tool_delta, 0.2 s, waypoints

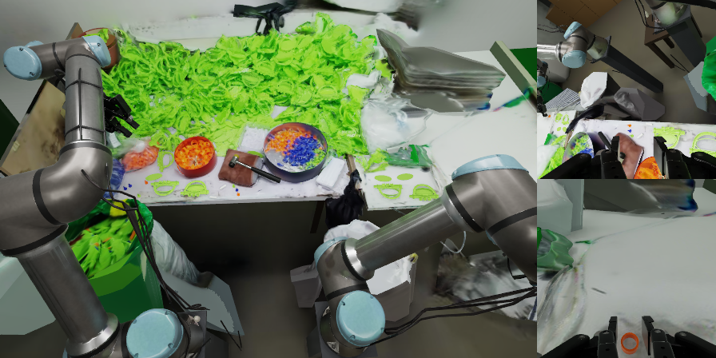R 776 1001 585, -6 64 76, 100 0 7, 30. L -444 706 641, 68 67 -31, -73 66 -17, 40. Camera 1037, -2 84 54, 100 2 0

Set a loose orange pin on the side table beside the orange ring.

R532496473509491481487 L500500500500500500499
